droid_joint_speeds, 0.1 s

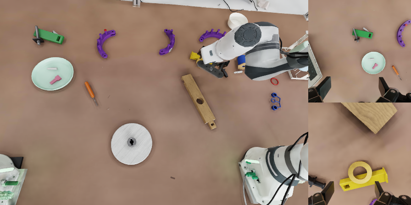R joints 1 14 17 -140 -80 164 -57, 498 -355 70, 42 -10 -90, 47 87 13, 78. L joints -2 8 -4 -78 1 83 0, 575 491 475, -7 1 -100, -8 -100 0, 88. Camera -3 7 706, 38 -11 -92, -4 -99 10

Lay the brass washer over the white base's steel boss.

[0.00, -0.01, -0.01, -0.01, -0.06, 0.03, 0.04, 0.13, 0.00, 0.00, 0.00, 0.00, 0.00, 0.00, 0.00, 0.00]
